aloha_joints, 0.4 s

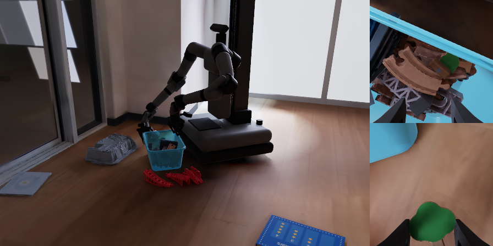R joints -16 36 -35 -56 8 -9 -54, 458 -207 42, 11 67 -73, 92 -35 -18, 34. L joints -35 57 -64 -118 -44 -22 -65, 341 89 202, -11 -14 -98, -28 95 -11, 34. Torso joints 32. Base. Camera 892 1771 908, -32 -88 -34, -94 34 0
[-0.607, 0.999, -1.124, -2.058, -0.774, -0.390, -1.137, 0.38, -0.286, 0.627, -0.617, -0.970, 0.146, -0.153, -0.948, 0.37, 0.032, 0.000, 0.000, 0.000]

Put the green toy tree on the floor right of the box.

[-0.647, 0.605, -1.152, -1.874, -0.961, -0.645, -1.336, 0.40, -0.279, 0.470, -0.450, -0.771, -0.029, -0.251, -1.004, 0.55, 0.032, 0.000, 0.000, 0.001]
